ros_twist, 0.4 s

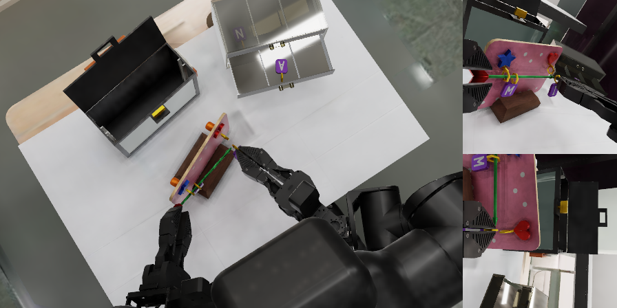R 300 -107 107, 90 27 -34, 29 -96 0, 3. L 263 73 116, 69 -56 -45, -64 -19 -74, 18. Camera 145 22 1338, 14 -9 -99, -54 -84 0

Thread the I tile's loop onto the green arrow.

right_twist: {linear: {x: 0.011, y: 0.009, z: -0.002}, angular: {x: 0.00, y: 0.00, z: 0.00}}
right_gripper: {position: 0.000}
left_twist: {linear: {x: 0.000, y: 0.000, z: 0.000}, angular: {x: 0.00, y: 0.00, z: 0.00}}
left_gripper: {position: 0.000}
